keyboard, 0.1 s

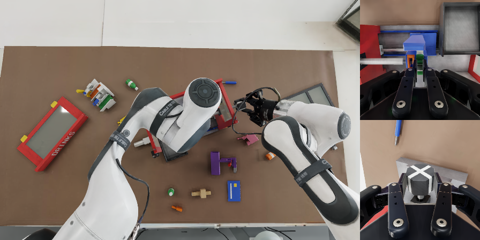R 268 762 173, -41 84 35, 27 48 -83, 44. L 64 747 108, 1 100 -3, -94 0 -34, 12. Camera 890, 2 99 14, 100 -2 0

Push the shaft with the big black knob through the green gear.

R> x40 L> x12
